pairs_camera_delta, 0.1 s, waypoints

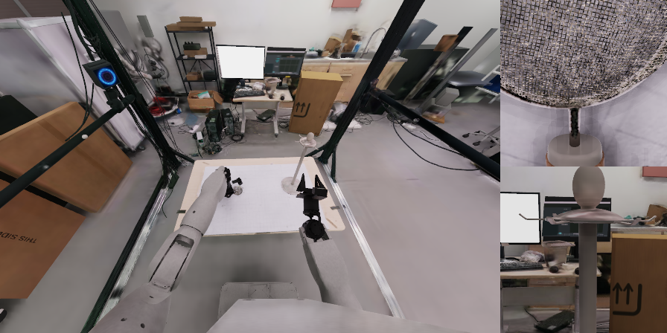R 258 45 605, 13 -91 40, 99 10 -9, 51. L -149 176 916, -1 66 75, 39 69 -60, 51. Base. Camera 825, 0 -65 -76

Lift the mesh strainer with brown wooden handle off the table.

R: position x=+0 y=+0 z=+1 grip=+1 | L: position x=+0 y=+0 z=+0 grip=-2 | base forward=-1 left=+0 turn_left=+0.0
